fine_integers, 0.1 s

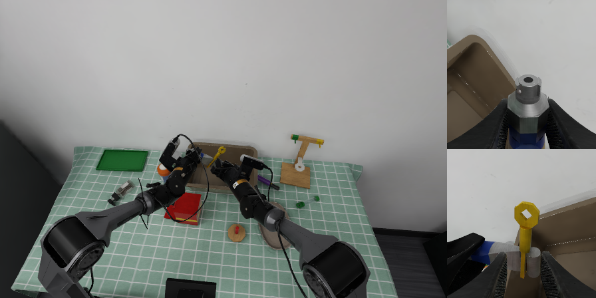R 435 -20 218, 84 45 -31, 20 -78 -60, 29. L 473 82 210, 92 -14 -37, 25 -51 82, 28. Camera -58 -51 872, 65 4 -76, 7 -100 1
43523,-2028,21781,-21106,1957,-12896,2913,47265,8212,21007,19370,9729,11990,2801

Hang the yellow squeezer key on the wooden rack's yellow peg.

43720,-2068,21743,-21113,2067,-12889,2920,47260,8217,21021,19368,9728,11992,0
